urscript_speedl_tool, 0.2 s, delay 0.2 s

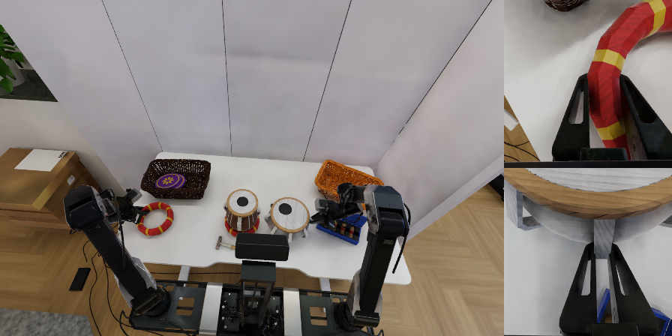R 269 837 435, -70 71 4, 5 0 100, 12. L -459 900 508, 38 73 57, 83 1 -56, 26. Camera 928, 2 76 65, 100 -2 0

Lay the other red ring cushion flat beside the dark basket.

speedl(in_tool([0.000, 0.000, 0.000, 0.00, 0.00, 0.00]), a=5) # right
rq_move(255) # right
speedl(in_tool([0.129, 0.097, -0.073, 0.07, 0.03, 0.11]), a=5) # left
rq_move(255) # left
